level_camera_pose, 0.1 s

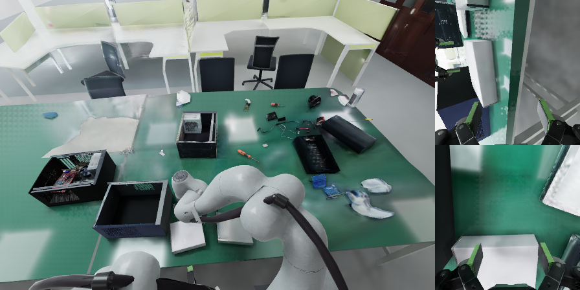R -179 1022 456, -1 100 -2, 97 2 23, 88. L -143 1069 176, -20 50 84, 12 87 -48, 88. Camera 1095, -2 73 69, 100 2 0
R455755364499600498597502523088 L464767294480550584512587452088

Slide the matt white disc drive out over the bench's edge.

R453757365500600500597500523088 L464767294480550584511587452088
